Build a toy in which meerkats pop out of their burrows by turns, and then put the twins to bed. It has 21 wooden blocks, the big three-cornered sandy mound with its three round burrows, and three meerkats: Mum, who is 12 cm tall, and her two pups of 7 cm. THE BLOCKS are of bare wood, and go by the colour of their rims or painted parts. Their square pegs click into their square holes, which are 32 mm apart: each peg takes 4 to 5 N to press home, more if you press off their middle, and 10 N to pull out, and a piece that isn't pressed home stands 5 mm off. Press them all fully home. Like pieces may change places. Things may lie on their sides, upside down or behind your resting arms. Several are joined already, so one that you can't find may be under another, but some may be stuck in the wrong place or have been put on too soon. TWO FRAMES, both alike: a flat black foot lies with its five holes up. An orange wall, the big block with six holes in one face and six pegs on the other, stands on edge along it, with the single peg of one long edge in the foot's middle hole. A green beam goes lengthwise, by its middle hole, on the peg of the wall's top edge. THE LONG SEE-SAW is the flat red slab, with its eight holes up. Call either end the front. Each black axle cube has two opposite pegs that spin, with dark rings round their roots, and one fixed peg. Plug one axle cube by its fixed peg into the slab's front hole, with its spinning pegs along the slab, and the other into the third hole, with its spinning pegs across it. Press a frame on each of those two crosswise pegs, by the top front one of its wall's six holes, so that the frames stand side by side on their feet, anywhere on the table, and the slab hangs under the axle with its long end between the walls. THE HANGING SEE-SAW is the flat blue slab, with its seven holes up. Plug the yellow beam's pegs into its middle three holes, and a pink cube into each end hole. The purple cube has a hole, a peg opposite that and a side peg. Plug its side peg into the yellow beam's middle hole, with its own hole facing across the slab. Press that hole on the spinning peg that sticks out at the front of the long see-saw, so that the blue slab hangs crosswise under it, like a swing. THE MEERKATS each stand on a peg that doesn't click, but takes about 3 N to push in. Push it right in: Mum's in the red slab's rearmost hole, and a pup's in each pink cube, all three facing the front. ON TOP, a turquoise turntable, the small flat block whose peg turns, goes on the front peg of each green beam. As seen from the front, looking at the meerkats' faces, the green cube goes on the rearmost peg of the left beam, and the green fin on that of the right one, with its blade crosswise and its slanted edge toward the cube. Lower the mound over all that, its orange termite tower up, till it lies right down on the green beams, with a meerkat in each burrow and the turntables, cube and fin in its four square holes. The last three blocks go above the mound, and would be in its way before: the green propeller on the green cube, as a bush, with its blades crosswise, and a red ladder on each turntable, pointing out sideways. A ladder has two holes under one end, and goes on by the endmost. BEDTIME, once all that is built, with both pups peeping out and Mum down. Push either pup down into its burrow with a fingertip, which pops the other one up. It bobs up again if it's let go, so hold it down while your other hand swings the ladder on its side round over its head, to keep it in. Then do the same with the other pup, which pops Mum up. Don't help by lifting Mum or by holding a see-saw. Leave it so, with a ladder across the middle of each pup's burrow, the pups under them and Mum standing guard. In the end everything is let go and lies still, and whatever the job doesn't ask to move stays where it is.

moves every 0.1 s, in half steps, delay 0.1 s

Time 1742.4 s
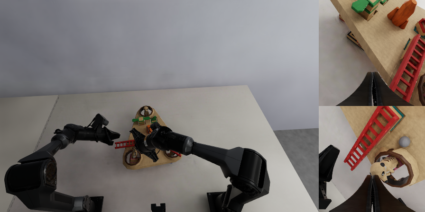C553 R472674327450583526560555442000 L447687349568567529564465431000

R490532500 L490518466491492506500
R488534496503498500500 L492512460494492505500
R489530487 L495502459499492504500
R488528482 L496498460500490503500
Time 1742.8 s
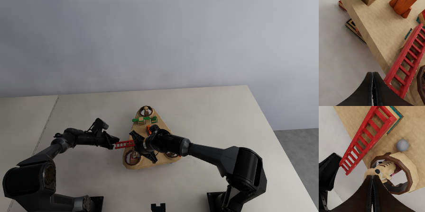C553 R471679327450583526561555442000 L446691344566570529567463436000

R490530480 L497496466502492501500
R490534480 L500494473502492501500
R488534482 L501492486
R489534485 L502492494
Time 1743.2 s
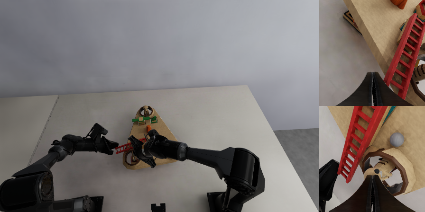C553 R469684324450582526561555443000 L445691338564571530570464438000

R493524490 L501492498
R496520492 L502492501
R496518492 L500492500
R495520494 L502492501
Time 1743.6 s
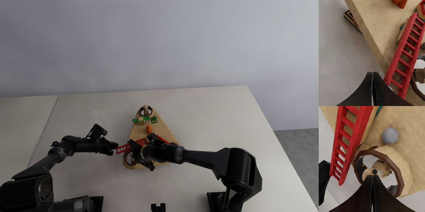C553 R468688322450582527561556443000 L445691338563571531571464439000

R496520495 L502492501
R496518495 L502492501
R496518495 L500492500
R498516496 L500492500
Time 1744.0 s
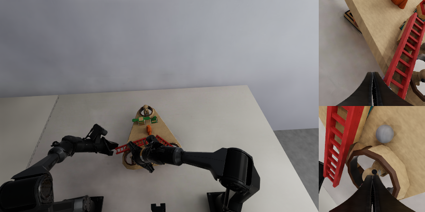C553 R467691321450582527561556443000 L445691338563571532571464439000

R500512497 L500494500
R501506498 L502496501
R501504498 L502496501
R501504498 L500494500
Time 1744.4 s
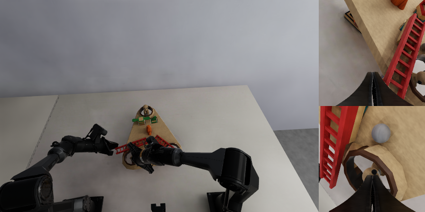C553 R467692321450582527561556443000 L445691338563571532571464439000

R501504498 L500496500
R500504500 L500496500
R500504500 L501496498
L501496498
L502496501
L502494501
L500494500
L500494500
L500496500
R500490500 L500488503
R501480498 L498480506
R500464500 L497468510
R501450498 L497456515
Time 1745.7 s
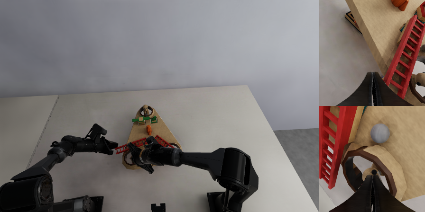C553 R467693321450582527561555443000 L445690338563571532571464440000

R503438502 L497472510500504500500
R506434505499502502500 L496492505499506502500
R516428516498506503500 L497510500499506502500
R525424528499508504500 L500520500500506500500
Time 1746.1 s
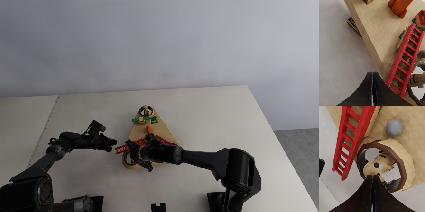C553 R466686321450583527561555443000 L444687340563571533572464441000

R536422538499512504500 L500516500
R543422543500514503500 L500510500
R547424544499516504500
R535442530500512503500
